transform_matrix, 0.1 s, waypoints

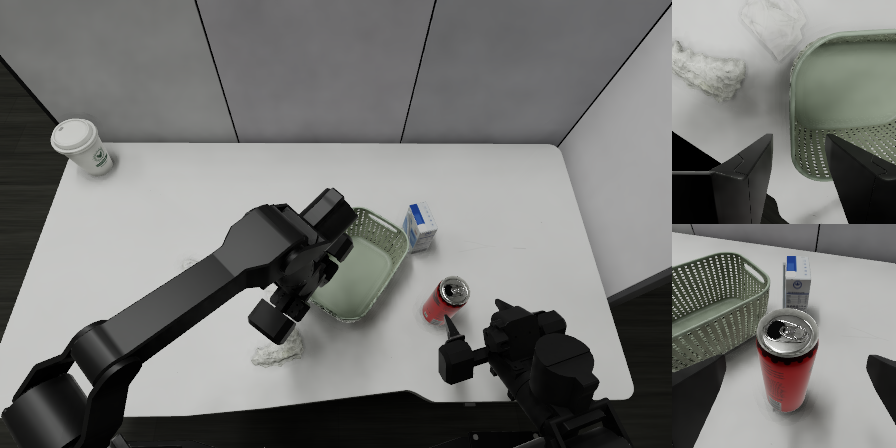R 228 -237 167, 82 23 -52, 27 -96 0, 86. L 267 22 157, 7 -14 -99, 80 -59 14, 32. Camera 61 -5 791, 47 -2 -88, -1 -100 2
right matrix: 0.498 0.274 0.823 0.228 0.145 -0.962 0.233 -0.237 0.855 0.003 -0.519 0.167; gripper: 0.086
left matrix: 0.601 0.796 0.066 0.267 0.795 -0.589 -0.143 0.022 -0.075 0.138 -0.988 0.157; gripper: 0.032

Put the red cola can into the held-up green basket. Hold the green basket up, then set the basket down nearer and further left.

right matrix: 0.512 0.270 0.816 0.273 0.142 -0.963 0.230 -0.220 0.847 -0.002 -0.531 0.123
left matrix: 0.605 0.796 0.003 0.267 0.777 -0.590 -0.221 0.006 -0.174 0.136 -0.975 0.085; gripper: 0.040
